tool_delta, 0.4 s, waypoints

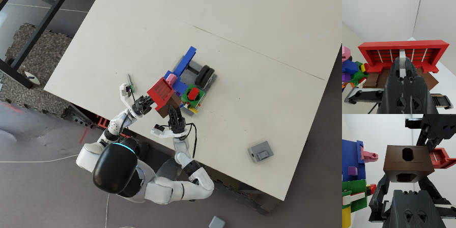R 10 1147 307, -20 -49 85, -17 -83 -52, 68. L -42 1077 330, 77 -45 44, -19 -83 -52, 12. Camera 1398, 0 97 23, 100 0 0

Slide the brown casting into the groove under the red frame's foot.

R497500502500501500459 L503499499501499500488
